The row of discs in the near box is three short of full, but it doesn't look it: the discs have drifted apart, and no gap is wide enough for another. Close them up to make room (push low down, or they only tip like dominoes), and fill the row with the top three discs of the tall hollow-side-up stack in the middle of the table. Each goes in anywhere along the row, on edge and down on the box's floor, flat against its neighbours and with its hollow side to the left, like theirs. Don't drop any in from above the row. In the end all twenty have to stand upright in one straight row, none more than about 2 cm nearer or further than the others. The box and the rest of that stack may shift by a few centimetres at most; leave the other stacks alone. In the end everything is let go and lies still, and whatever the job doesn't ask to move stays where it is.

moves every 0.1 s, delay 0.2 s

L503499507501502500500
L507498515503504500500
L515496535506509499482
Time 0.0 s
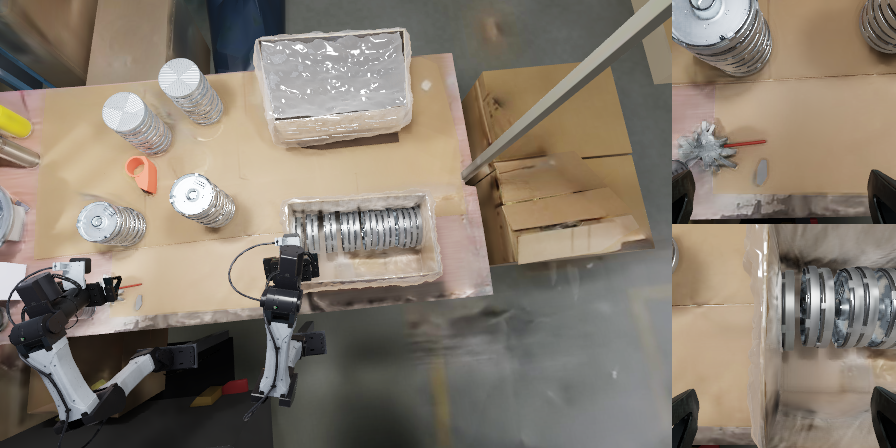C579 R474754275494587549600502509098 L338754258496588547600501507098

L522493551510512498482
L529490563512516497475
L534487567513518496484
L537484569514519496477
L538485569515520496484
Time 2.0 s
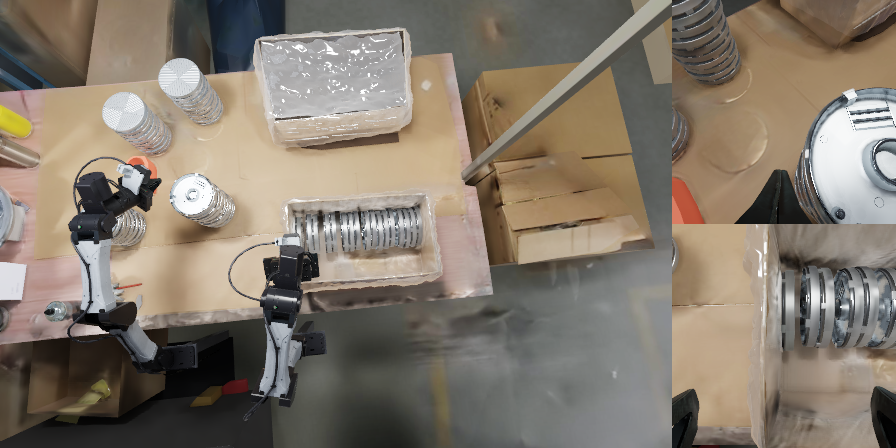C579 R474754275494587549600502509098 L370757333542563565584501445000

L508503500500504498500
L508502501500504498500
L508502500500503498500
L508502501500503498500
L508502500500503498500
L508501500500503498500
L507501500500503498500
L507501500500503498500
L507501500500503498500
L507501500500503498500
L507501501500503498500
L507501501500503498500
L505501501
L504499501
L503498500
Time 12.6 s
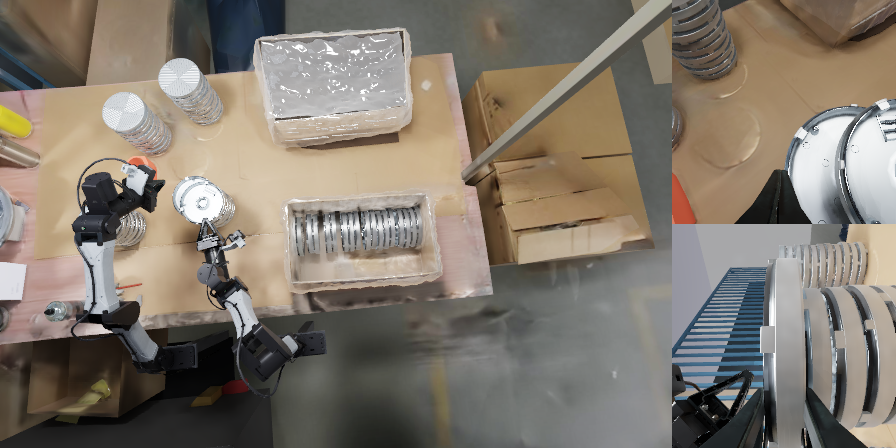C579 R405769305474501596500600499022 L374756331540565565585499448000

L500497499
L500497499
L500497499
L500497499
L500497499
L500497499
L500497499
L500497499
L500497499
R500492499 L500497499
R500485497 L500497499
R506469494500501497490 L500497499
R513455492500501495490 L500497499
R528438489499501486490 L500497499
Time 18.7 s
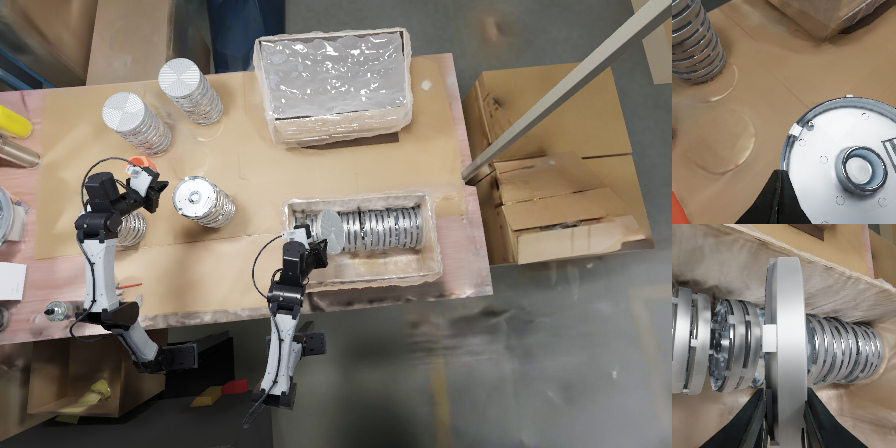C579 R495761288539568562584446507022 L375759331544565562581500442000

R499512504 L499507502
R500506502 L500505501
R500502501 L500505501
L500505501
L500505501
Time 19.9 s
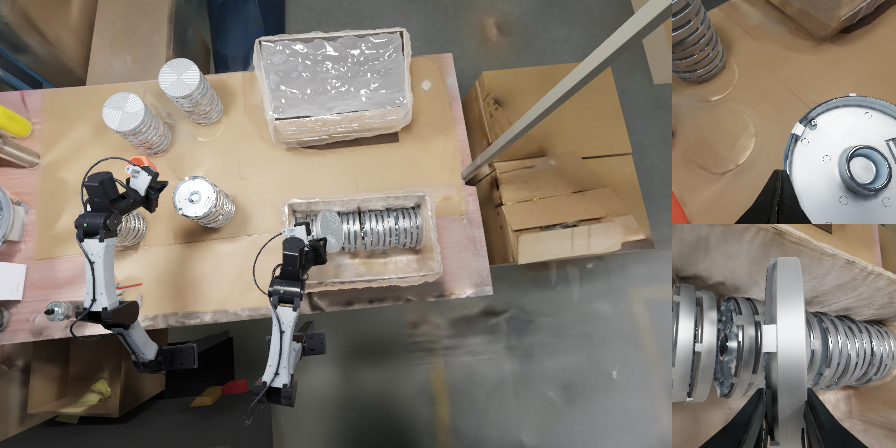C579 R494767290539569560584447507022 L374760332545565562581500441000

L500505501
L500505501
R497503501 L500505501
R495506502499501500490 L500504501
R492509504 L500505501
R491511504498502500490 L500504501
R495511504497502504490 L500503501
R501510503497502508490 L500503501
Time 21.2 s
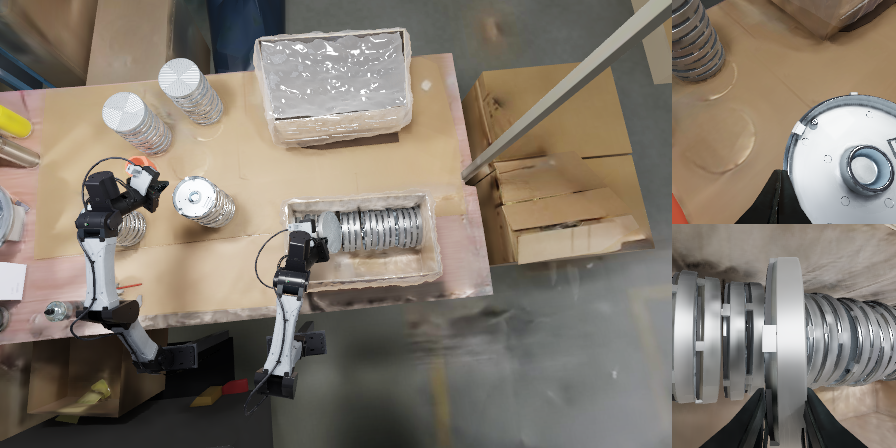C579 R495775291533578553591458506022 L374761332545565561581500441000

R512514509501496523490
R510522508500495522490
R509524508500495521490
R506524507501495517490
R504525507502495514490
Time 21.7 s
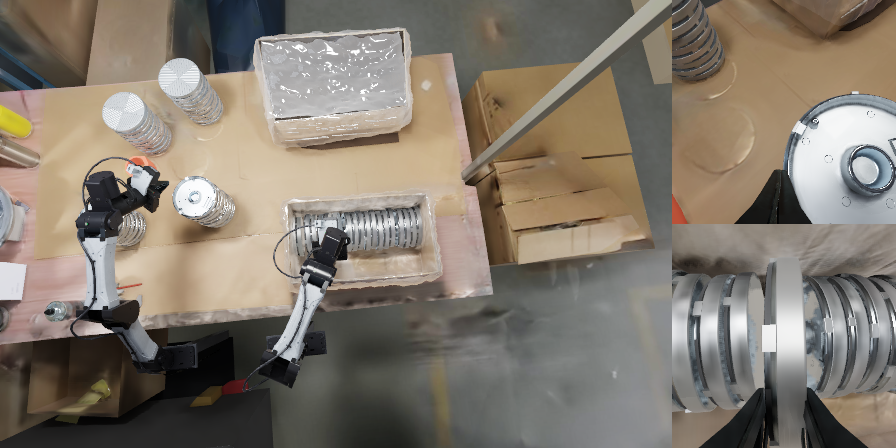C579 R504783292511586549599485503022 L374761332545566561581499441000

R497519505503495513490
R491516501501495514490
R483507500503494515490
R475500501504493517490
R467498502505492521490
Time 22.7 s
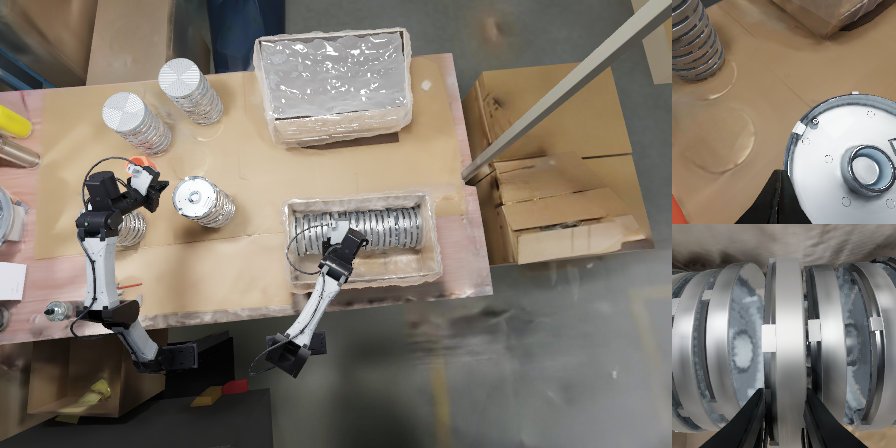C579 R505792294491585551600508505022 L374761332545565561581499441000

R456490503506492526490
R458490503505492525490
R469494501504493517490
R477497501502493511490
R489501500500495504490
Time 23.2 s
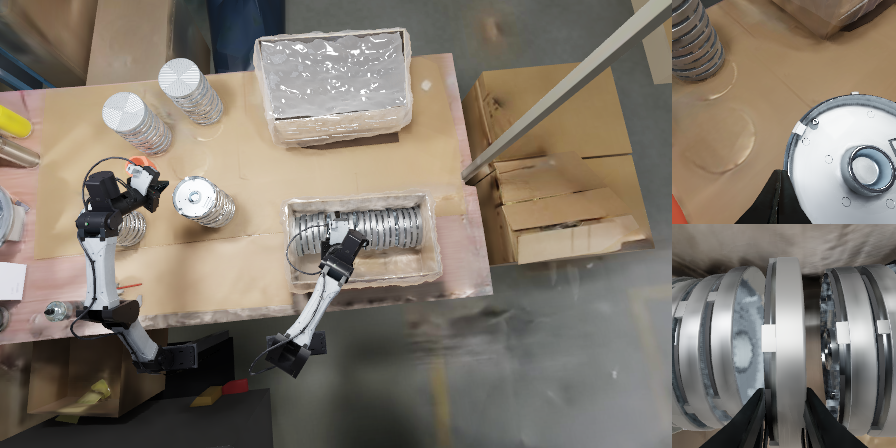C579 R503791294485584552599514505022 L374761332545565561581499441000

R501504499498497496490
R511506497497498490490
R521506496496500484490
R523504497497500483490
R521502497497499485490
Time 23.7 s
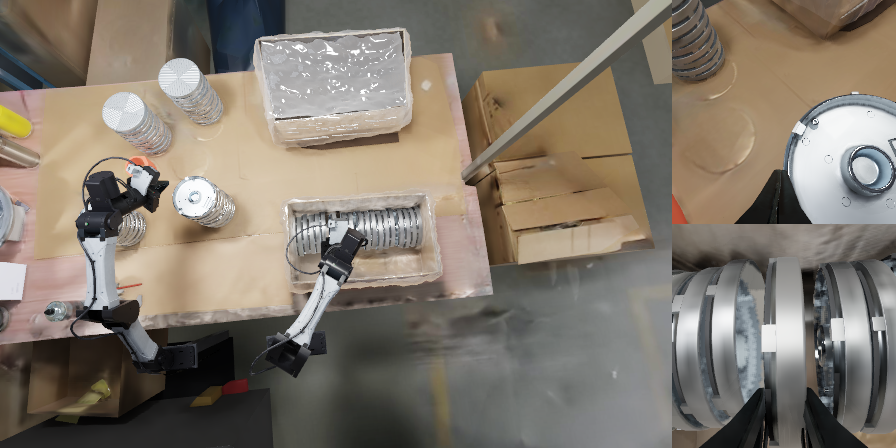C579 R505792294491586550600508505022 L374761332545565561581499441000

R520500498497498486490
R526499498497499483490
R532498498497500481490
R538497498497502478490
R544495498497503475490
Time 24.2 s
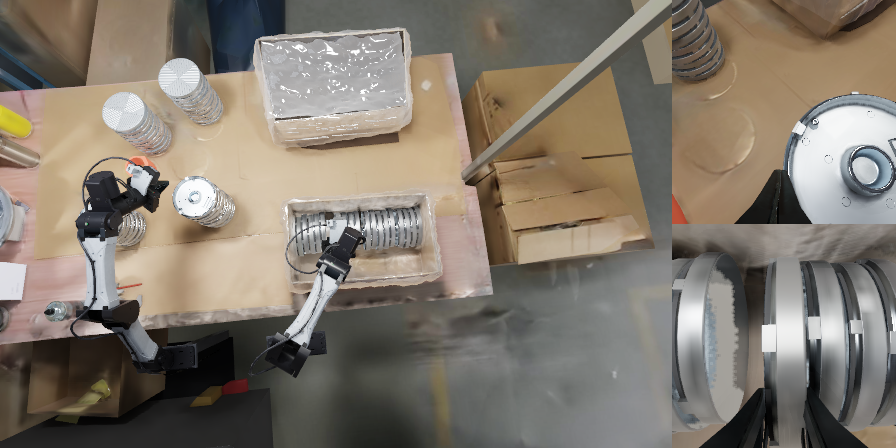C579 R507793294499587549600497508022 L374761332545565561581499441000

R544494495496504475490
R548492494496505474490
R554489493496506471490
R559487493496507469490
R563485492496508467490
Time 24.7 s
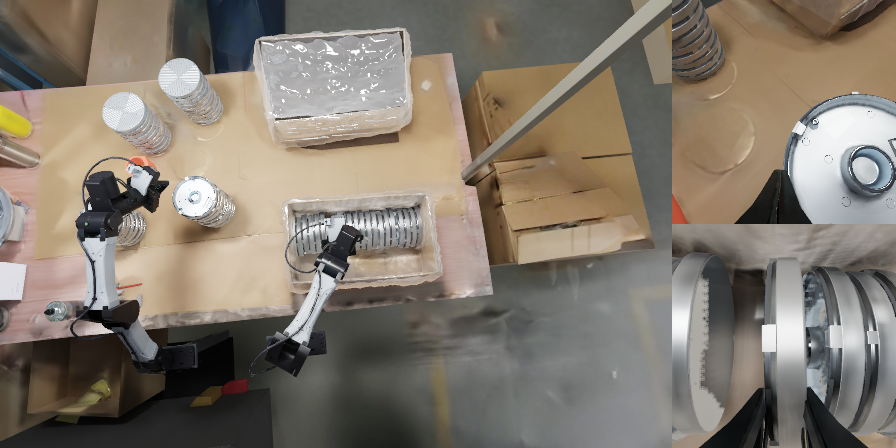C579 R508793296505587549599488511022 L374761332545565561581499441000

R561485491496509470490
R557485489496510473490
R549487488497510479490
R542490488497509484490
R530493488497508492490
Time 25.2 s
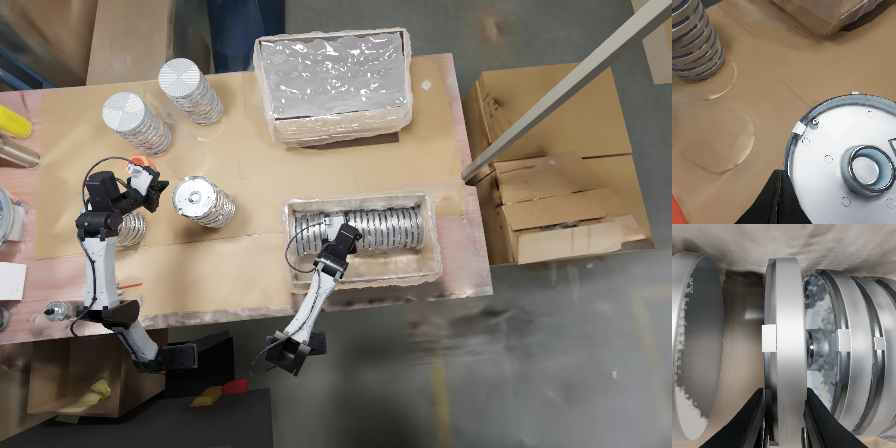C579 R509793297508586550598483513022 L374761332545565561581499441000

R518496488498508499490
R510497491499507504490
R501499494500506509490
R498501502502504509490
R496503508503502508490
R495507510503500507490
R495508509502499506490
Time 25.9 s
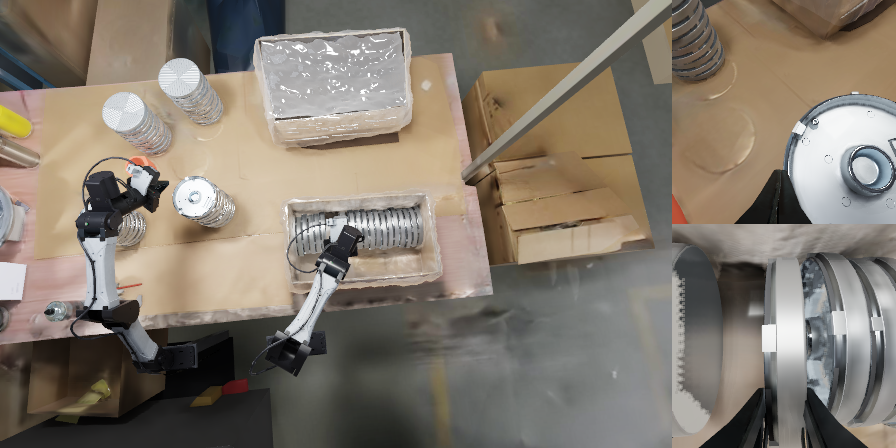C579 R511795295508587548599487507022 L374761332545565561581499441000

R495509506502499505490
R496511506501499504490
R496511505501499504490
R497511504501499504490
R497511504501499504490
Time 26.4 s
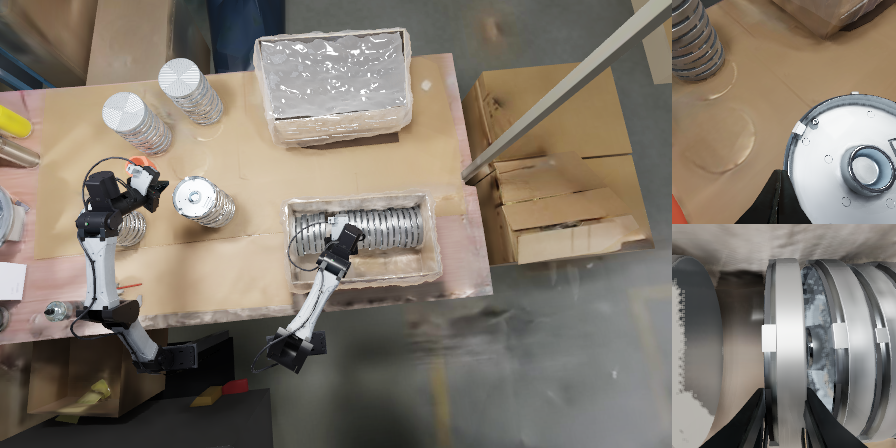C579 R511796297507587549599489506022 L374761332545565561581499441000

R497511504500499504490
R497511504500499504490
R497511504500499504490
R497511504500499504490
R497511504500499504490
R497511504500499504490
R497511504500499504490
R497511504500499504490
R497511504500499504490
R497511504500499504490
R499511504500499504514 L500506504501500500500
R501511504500499504507 L499511508
R501511503500499504505 L499523512501500498500
R497508498499499504500 L498533514501500498500
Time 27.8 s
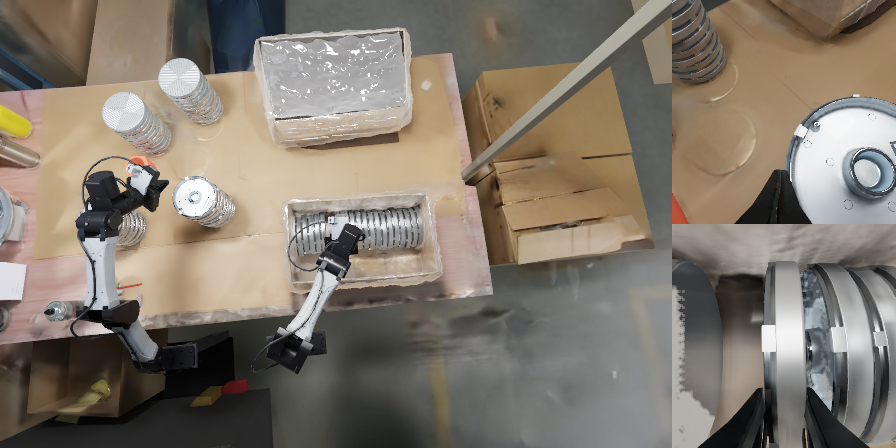C579 R511796298507586551599489505027 L374761333545564562581500441000

R495501496499498504500 L498537510499500498500
R495498493499498504500 L499528506499501498500
R495493491499498504500 L505514497500506498500
R495487490500498504500 L511508490500510497500
R496469488501498503500 L515506486500514498500
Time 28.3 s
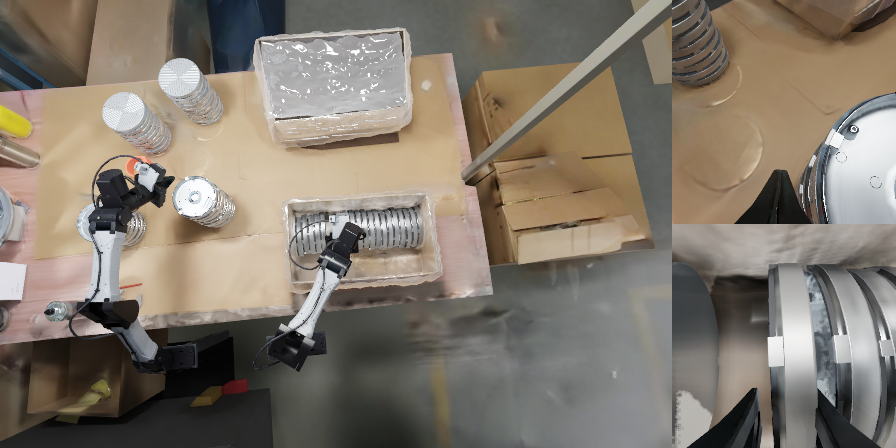C579 R511798298506587550599490506029 L374771339546562564581501441000

R498450488504498502500 L517502485501515498500
R496430491509498501500 L518500484502516498500
R493422492511498502500 L518499484502515498500
R481419491514497505507 L521500482501516498500
R474418492517497507507 L522500482501516498500
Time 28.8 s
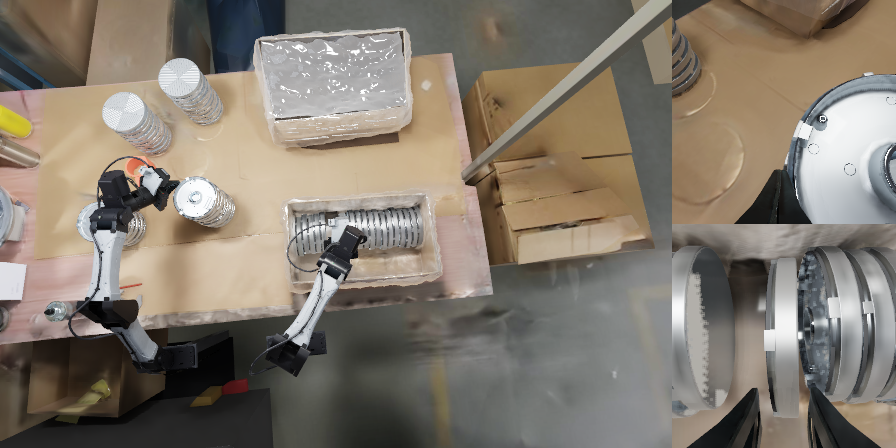C579 R509787292504589546600493505029 L378773335556560557571500430000

R463424493519500513514 L524498482502515497500
R456429495520504517510 L525497484503515497500
R446446497519509525518 L519498486502511497500
R438458499517512530513 L516499489501508498500
R431474498515515535513 L510497492498502499500
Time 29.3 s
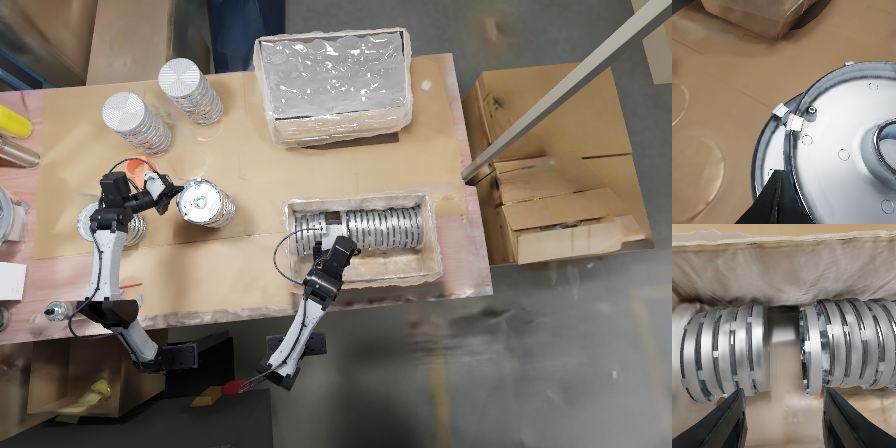C579 R500760289499578562600501501048 L381773331565559549560500420000

R427490495511516539508 L506493495497498501500
R423502492507516541505 L498485498496490503500
R422507489505516541500 L491477503496483505500
R424512488504517539500 L484474504495476506500
R428514488503518538500 L479470505495472506500
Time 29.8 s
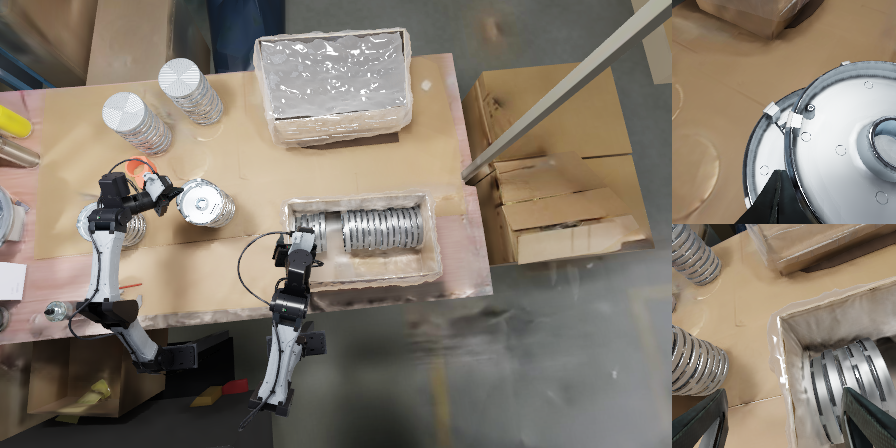C579 R470750291482556581592538495065 L381771330563561548562498422000

R433516490501520537500 L479472502496473506500
R437518492501521536500 L481472502498476505500
R442520495501522535500 L489483500498483503500
R447522497501522534500 L496488500500489502500
R456532502501520534500 L500496499499494501500
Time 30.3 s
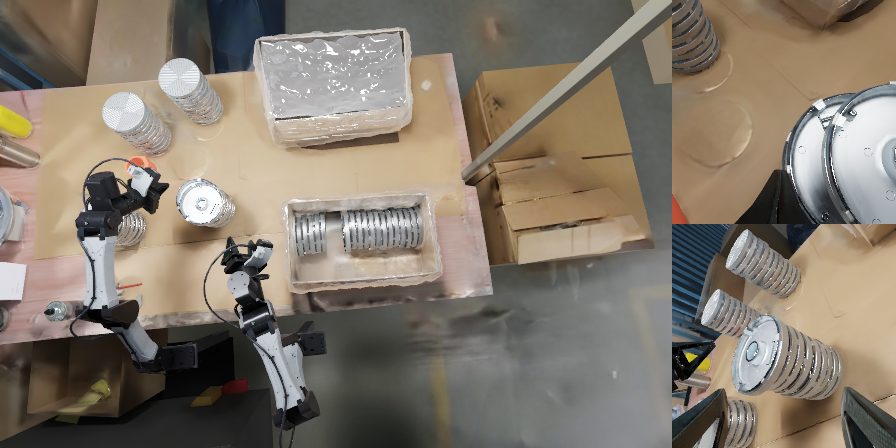C579 R432753287467533588564577495065 L373763331544567560581499442000

R463541505502517533500 L503496498500496501500
R473551508502513532500 L504496498
R476556509502509530500 L505496498
R484552515500506520500 L505496497
R487544520497503511500 L505496497
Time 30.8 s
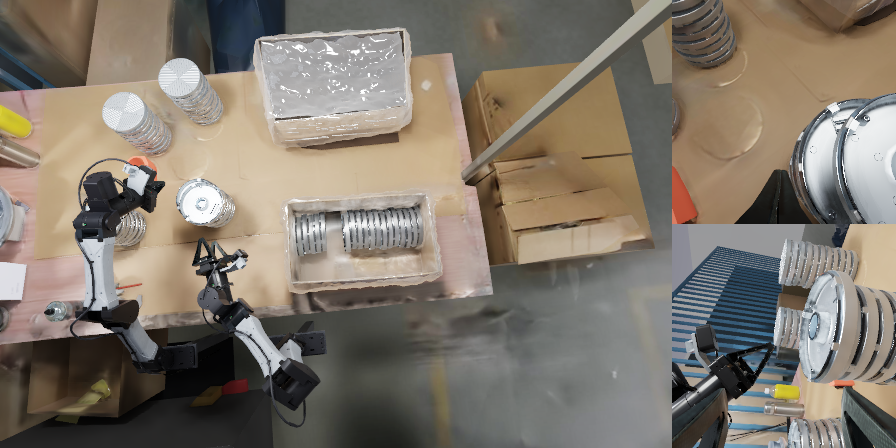C579 R409761288471504596515599500065 L371762332540568562585499447000

R493526519497501505500 L505496497
R495514515 L505496497
R498502511 L505496497
R497497509 L505496497
R497494507 L505496497
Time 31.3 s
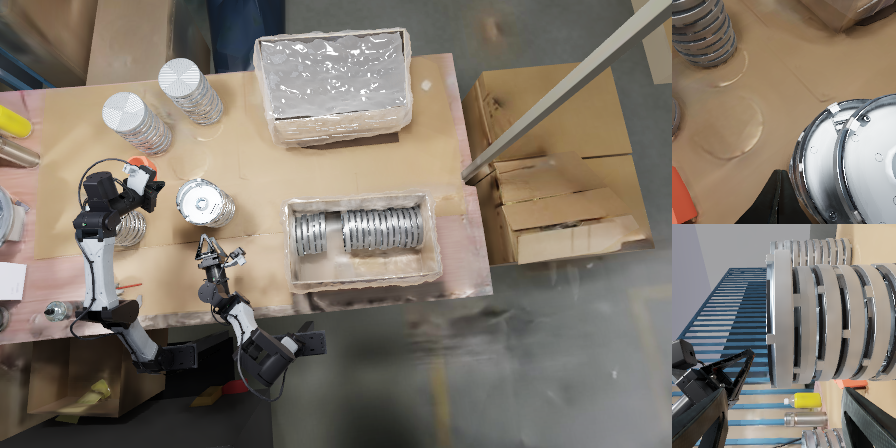C579 R405776293474501597500600499065 L371762332539568562585499447000

R497494507 L505496497
R497495506 L505496497
R497495506 L504495497
R497495506 L502493496
R497495506 L500491497
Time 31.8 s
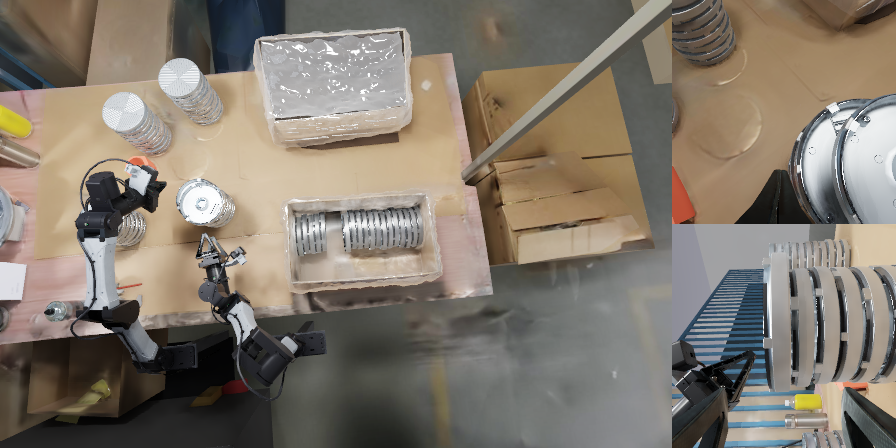C579 R405776293475501597499600498065 L372763332539569561585499448000

R497495506 L500491497
R497497505 L500491497
R497499502 L500491497
R498501501 L501491497
L501491497
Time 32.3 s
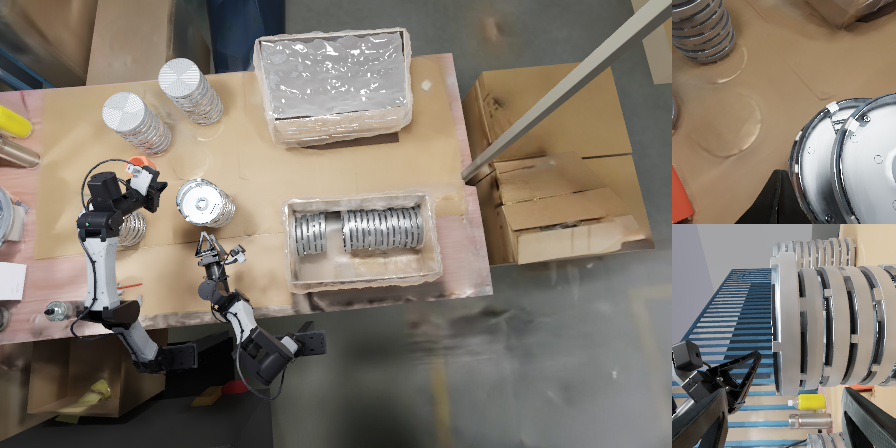C579 R404774294474500597498600499065 L372763332538569561586499448000

L501491497
R498500507 L501491497
R497500512 L501490497
R496500519 L501491497
R495501523 L501490497
R494501520500499498492 L501491497
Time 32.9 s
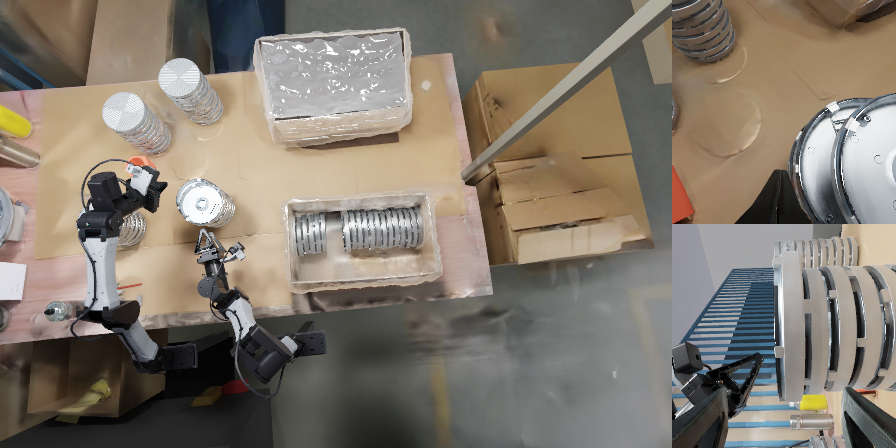C579 R404774297474500597498600500065 L372763332538569561586499448000

R494502516500499498492 L501490497
R495502510500499498494 L501491497
R497502507 L501490497
R498501504499499498485 L501490497
R499501502499499498485 L501490497
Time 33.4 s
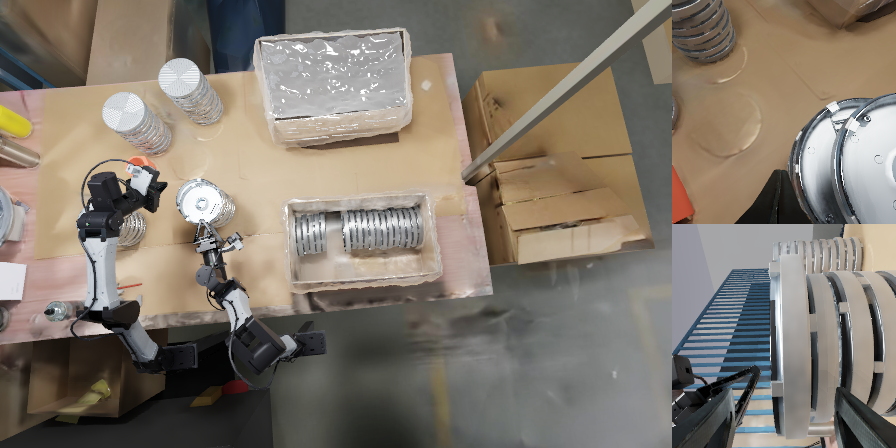C579 R402774304474500597498600500057 L372763332538569561586499448000

R499501501500500498493 L501490497
L501490497
L501490497
L501490497
R500500500500500499460 L501490497
R500500500500500499460 L501490497
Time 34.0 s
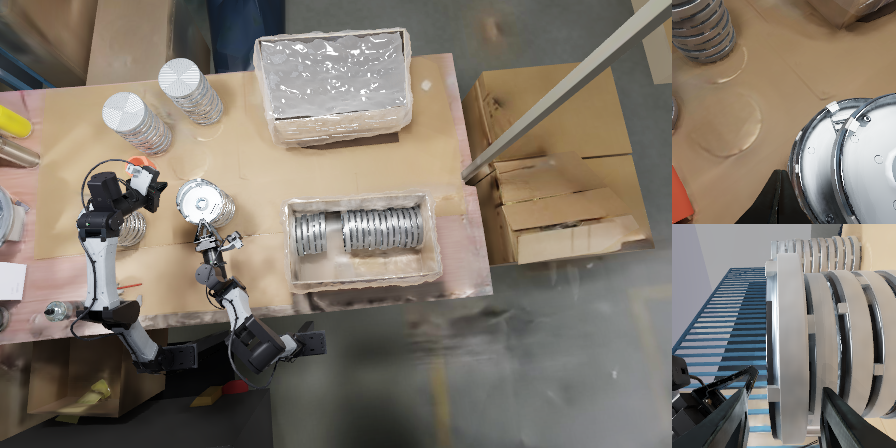C579 R402774305474501597499600499043 L372763332538569561586499448000

R500500500500500499480 L501490497
R500500500500500499479 L501491497
R500500500500500499479 L500493498
L500497499
hold
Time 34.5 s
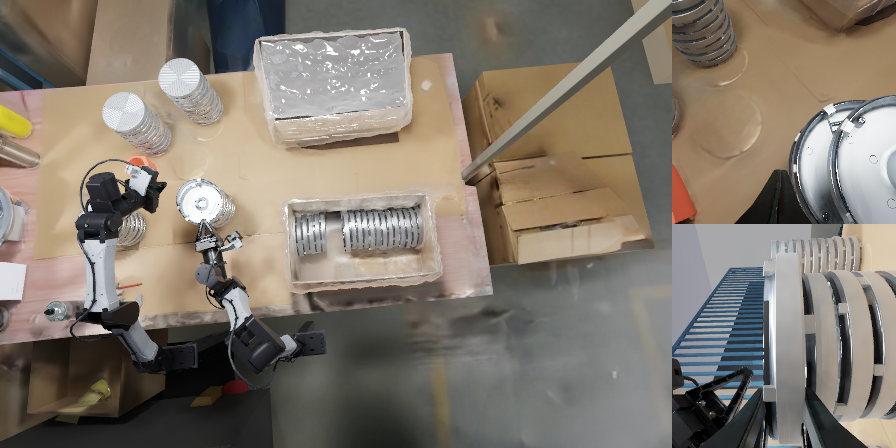C579 R402774305474501597499600499022 L372761331538568562586500448000

hold
hold
R501493499
R501487498
R505472494500500498490
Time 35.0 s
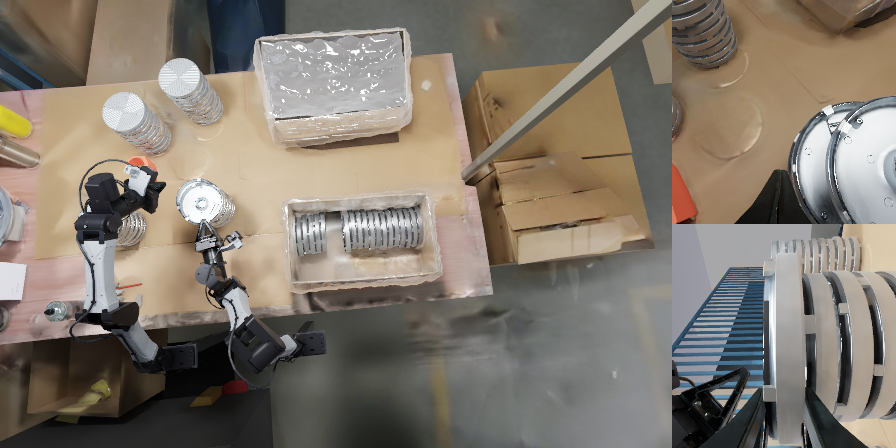C579 R402774305474501597500600499022 L372760331538568563586500448000

R510458491500500496490
R524441488498500488490
R536427487498500481490
R550422485498499478490
R555421485500497477490
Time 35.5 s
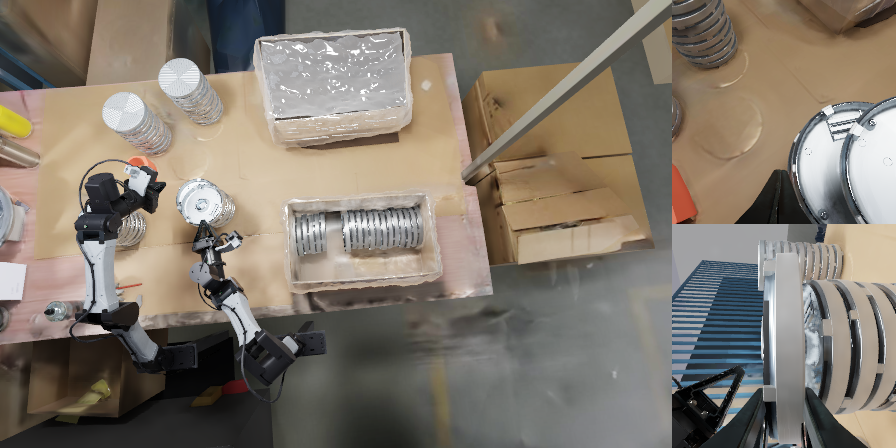C579 R405768303474517595516598487022 L372760331538568563586500448000

R560431481498494477490 L500503501499501500500
R562442479496492476490 L500506501499502501500
R563451478495490475490 L501509503500503501500
R562454478495489474490 L502514504499505501500
R559458479495486473490 L502519503499506501500
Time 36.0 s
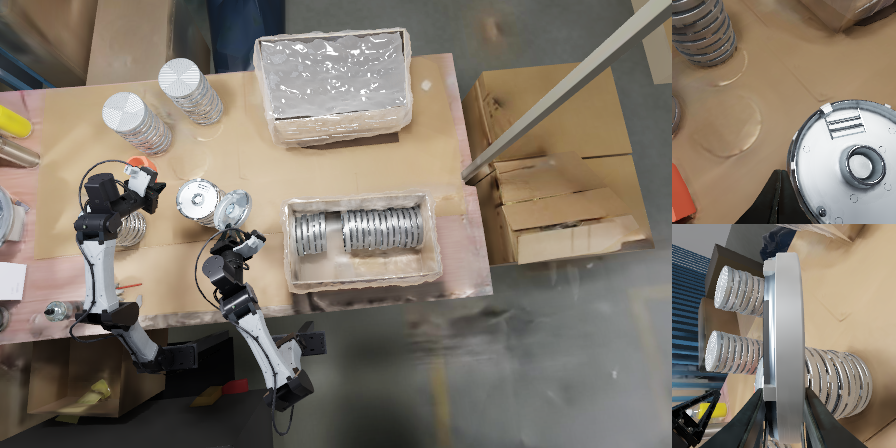C579 R433750296485544589553579470022 L372760330538568562586500448000

R557461481495484473490 L503522503498506500500
R553468485496480472490 L503523502497506500500
R549478491496477471490 L503516501498506499500
R544489495495473470490 L503513502499505499500
R541494498495470470490 L503513502499504499500
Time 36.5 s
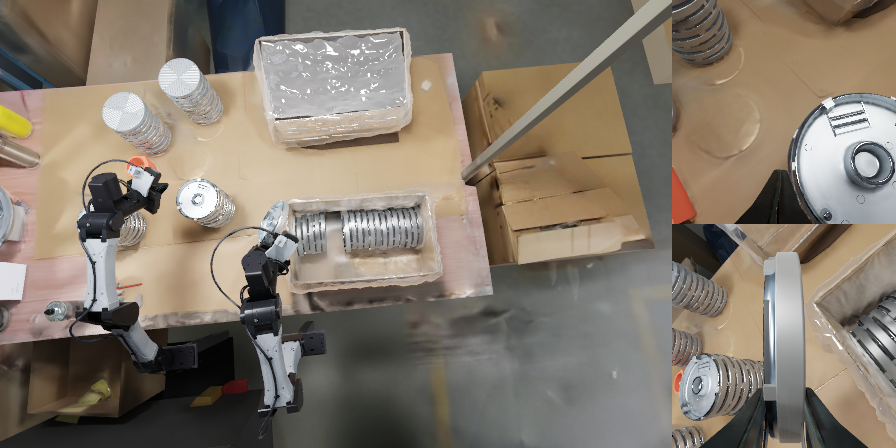C579 R463739287495564577580549464022 L373763331539569561584501445000

R539497500496467471490 L503513502498504499500
R539498501496466471490 L502511501498503499500
R541504506496469476490 L502509501499503499500
R544509511496473480490 L502509501499503499500
R546517517495480486490 L501510501499503499500
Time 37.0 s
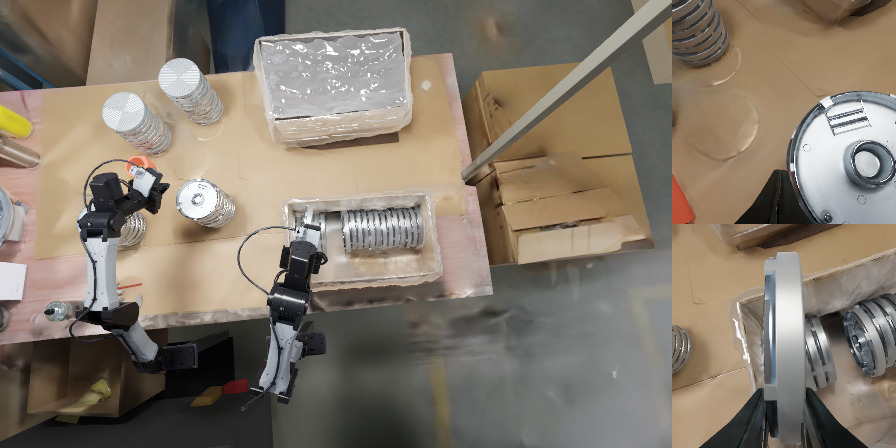C579 R485741286499576565598513486022 L373764331540569560583501444000

R547523520494486491490 L501509501499503499500
R529522514497490495490 L502508501499503499500
R511519507500493497490 L502507501499503499500
R497510503503495499490 L502507501499503499500
R494508498502497501490 L502507501499503499500
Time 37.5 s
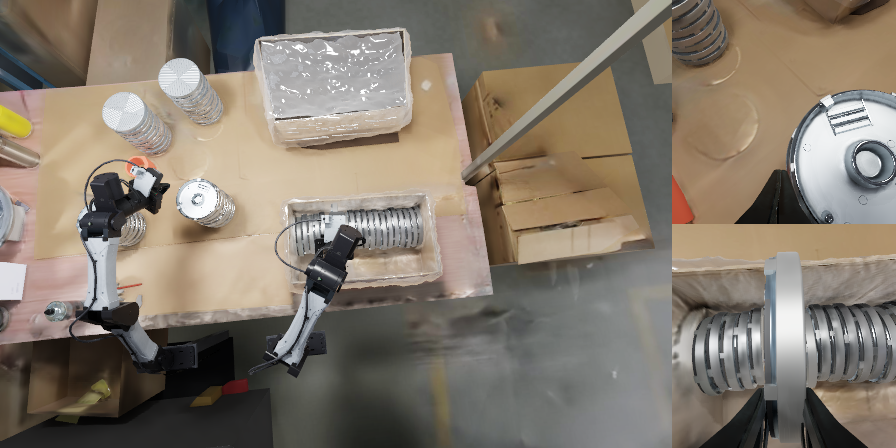C579 R504752292500583555600498503022 L373765331540569560583501444000

R493500497503498501490 L502507501499503499500
R493494497504499501490 L501507501499503499500
R493492497505499501490 L501507501
R493492497505499501490 L502507501
R493492497504499501490 L501507501
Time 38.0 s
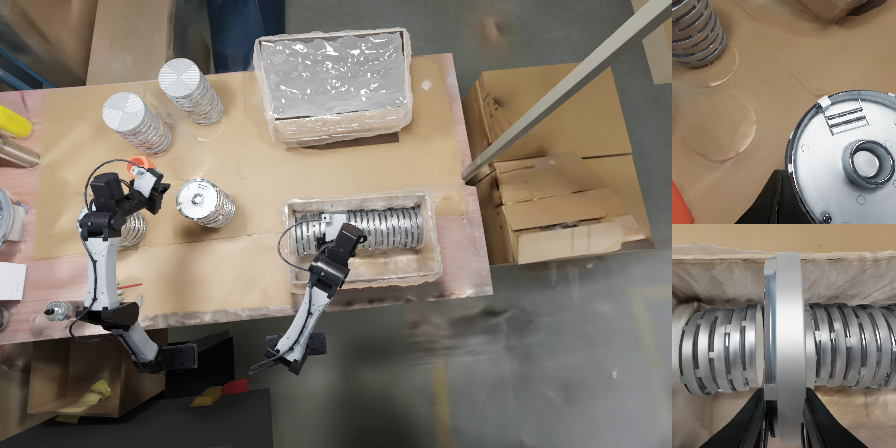C579 R505757293499584554600497506022 L374765331541569560582501443000

R494493497504500501490 L501507502
R494493497504500501490 L501507502
R494493497504500501490 L501507502
R494493497504500501490 L500507502
R494493497504500501490 L500507502
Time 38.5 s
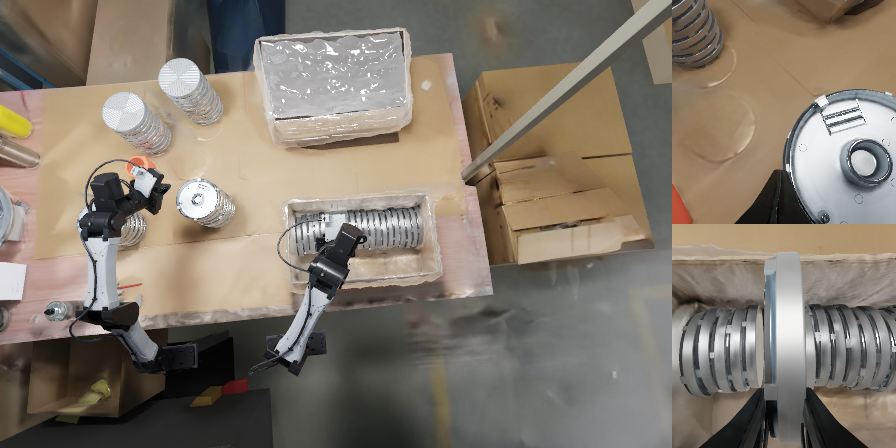C579 R505756293499584554600497507022 L374765331541569559582501442000

R494494498503500502490 L500507502
R496496499 L501507502
R498500501 L501507502
L501507502
L500507502
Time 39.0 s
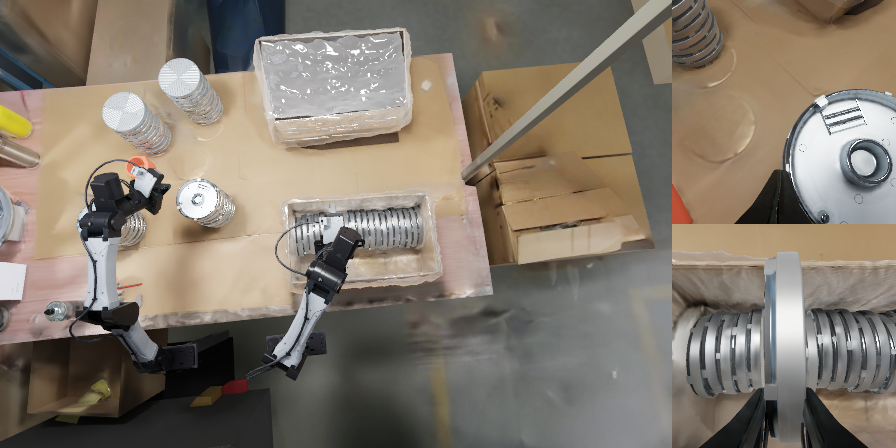C579 R503754292499582557600497507022 L374765331541569559582501442000

L500507502
R500509500 L500507502
R500518500 L501507502
R500528498 L501507502
R500532497 L500507502
R499533496 L500507502
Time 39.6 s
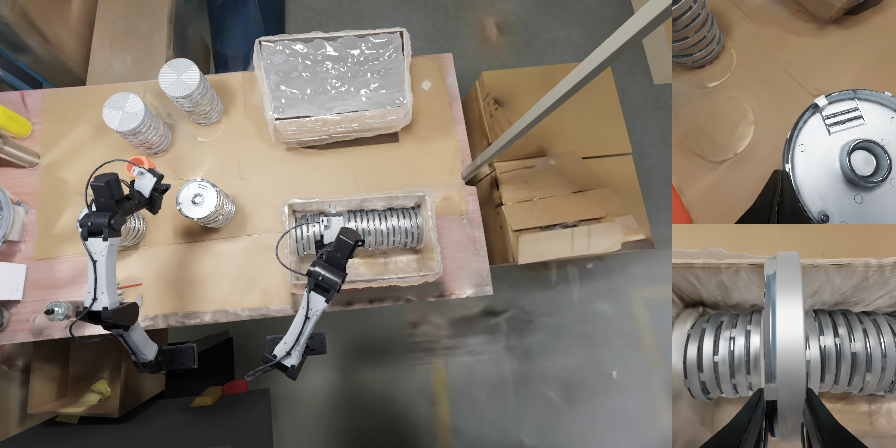C579 R503758292498582557600497507022 L374765331542569559581501442000

R500534496 L500507502
R500535497497501500490 L500507502
R500536498495501500490 L500507502
R500536499495501500490 L500507502
R502537499497501499490 L500507502
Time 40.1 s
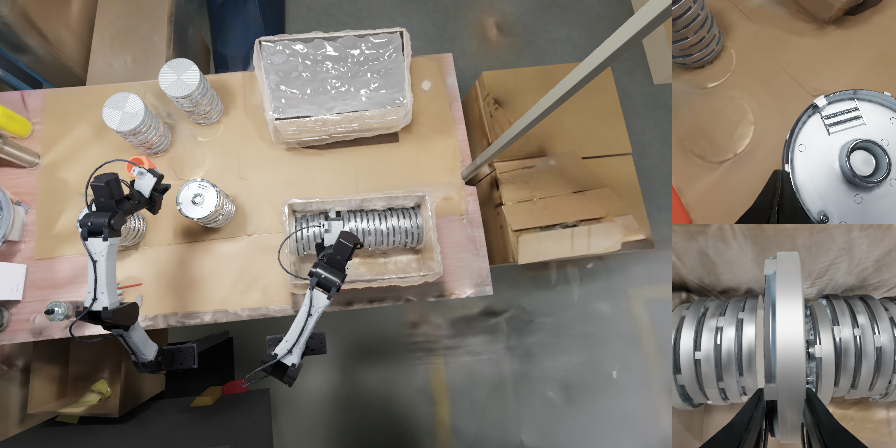C579 R503773292497582557600498507022 L374765331542569559581501442000

R505534500498501496490 L500507502
R506530500498501495490 L500507502
R509525502498501493490 L500507502
R510523503499501492490 L500507502
R508524503498500492490 L500507502
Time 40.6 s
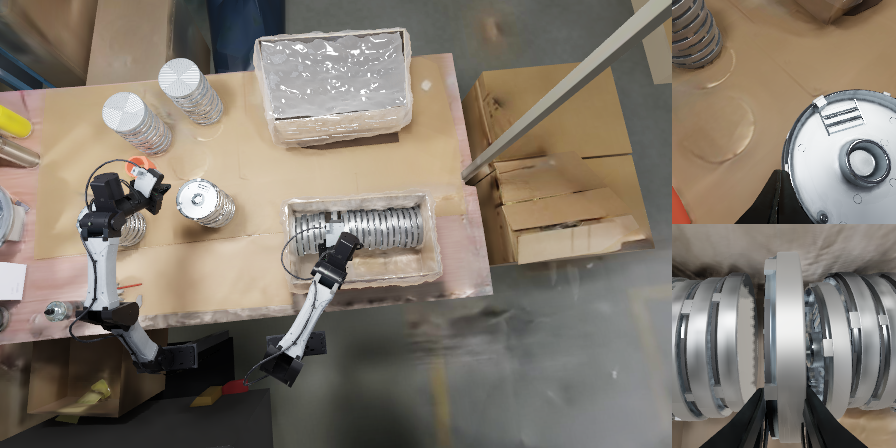C579 R505786293500583556600496506022 L374765331542569559581501442000

R506526502497500493490 L500507502
R506524502498500494490 L500506502
R506524502498500495490 L499503501
R506522501497501496490 L499502501
R506521501497501496490
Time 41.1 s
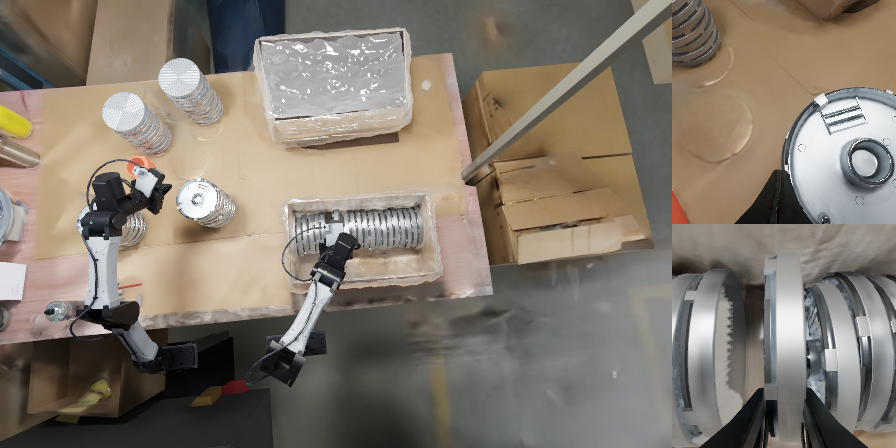C579 R506793295503581559599492506022 L374766331542569558581500441000

R507519500496501496490
R507518500495501496490
R507518500495501496490
R507517500495501496490
R507518500495501497490
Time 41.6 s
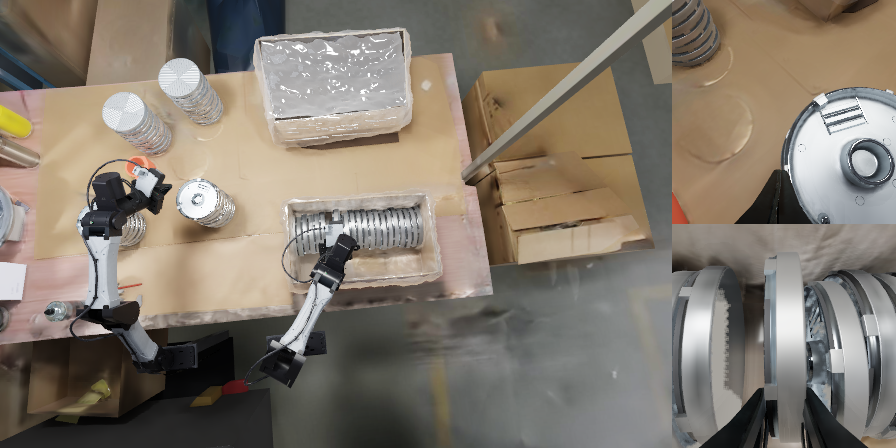C579 R506794295503580561599491506022 L374767331542570558581500441000

R507517500495501496490
R507518501495501496490
R507518500495501496490
R507517500495501496490
R507517500495501496490
R507517500495501496490
R507518500495501496490
R507517501495501496490
R507517501495501496514 L500505504501500499500
R507517500495501496507 L499511509
R507517500495501497505 L499523511501500498500
R504518497494500498500 L499530514502500497500
R503515494494500498500 L499533510500500497500
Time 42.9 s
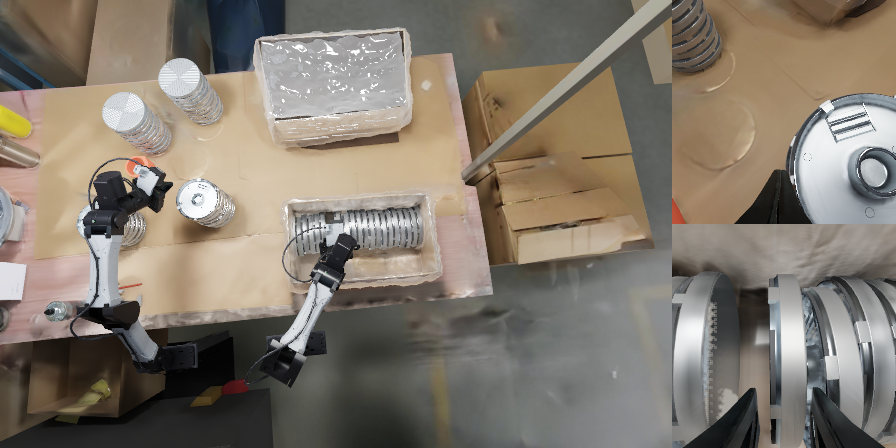C579 R507794296505579562599489506030 L374768334543567560581501441000

R502511492494500498500 L499525506500500497500
R501506489494500499500 L504513498500505497500
R501501486494500499500 L510507491499510497500
R500483484496500498500 L514502487500513497500
R502465483498500497500 L516502485500515498500
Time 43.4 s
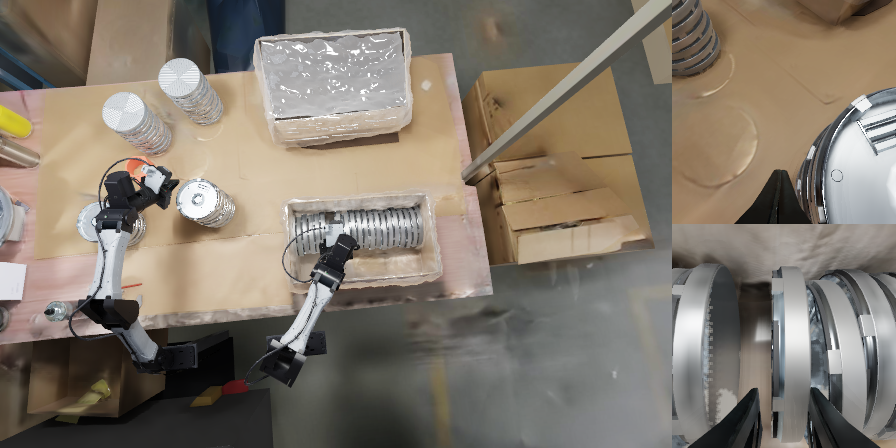C579 R506795295504580560599490506029 L375778338547564561579501439000

R501445488501501498500 L517502484500515498500
R499434493504500499500 L517501484501515498500
R489429498506500503508 L519501483501515498500
R482427501508500507508 L521501482500515498500
R473433505510503513514 L522501481500515498500
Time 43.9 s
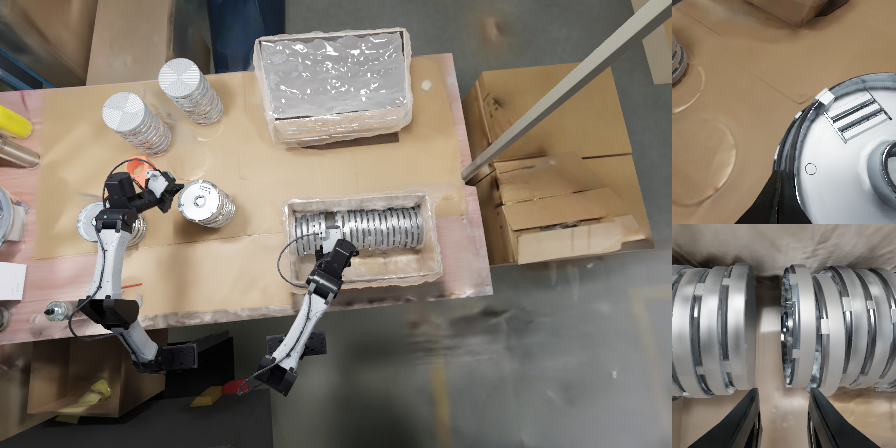C579 R503779288503582557599492507031 L379778334557562554568501427000

R467440506511506517510 L523499481501515497500
R458458506511511524518 L519499486501511498500
R454470506511515530513 L515499489500508498500
R446484504510517534513 L509496492497502500500
R439500500506518537507 L505493495496497501500
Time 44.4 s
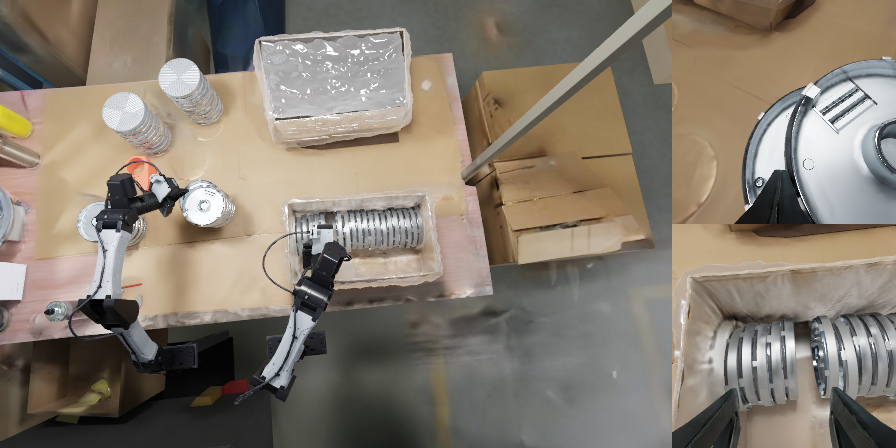C579 R492754289493571570600508502055 L382778330564560547558501419000

R431516496503517538500 L497484500495489503500
R429523495501518538500 L490476505495482505500
R430529493499519537500 L483470506494476507500
R434531495498521536500 L478468506494472508500
R438533496498523534500 L479472505495473507500
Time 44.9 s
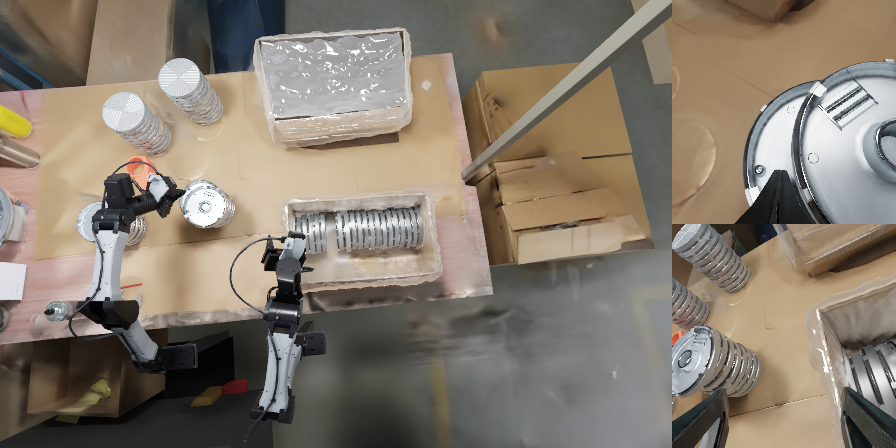C579 R461750288474549583587549499065 L380775329559565548565497424000

R441533498498525533500 L480478504496475506500
R446534500498526532500 L487489502497482504500
R451535502499526532500 L494495502498488503500
R459545507499524531500 L499497500499493502500
R466554509499521531500 L502496500500496502500
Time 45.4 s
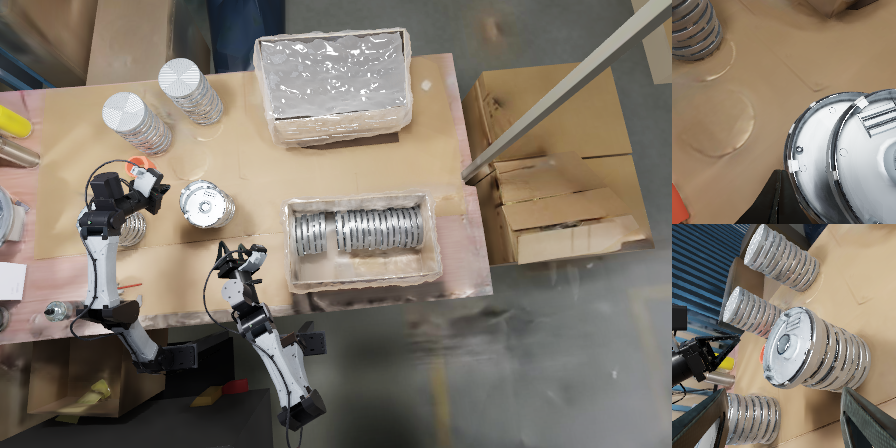C579 R426755285463526589554584498065 L373767331540571558583499444000

R475562512499517530500 L503496499500497501500
R478566512500513529500 L504496499
R485561517497510520500 L504496499
R489554521495508511500 L504496499
R496535520495506504500 L504496499
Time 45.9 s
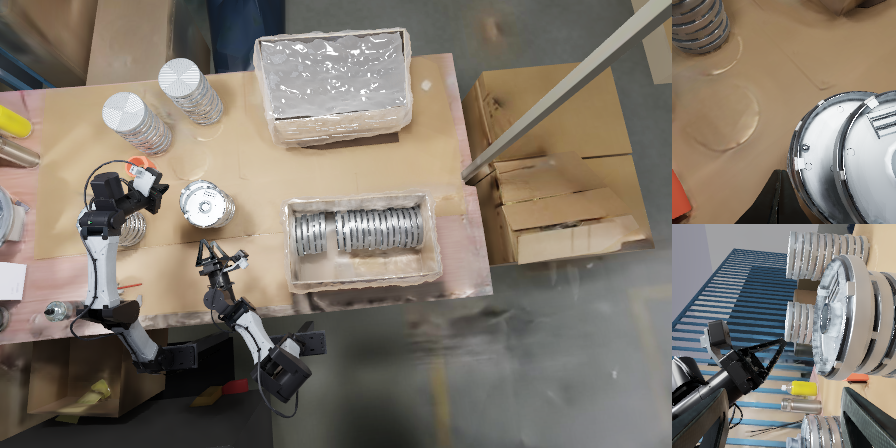C579 R407769288468498595506600504065 L372767331538572558584499446000

R498523517496505500500 L504496499
R500509512498504500500 L504496499
R500504510499504500500 L504496499
R501504508499504499500 L504496499
R501505507499503499500 L504496499
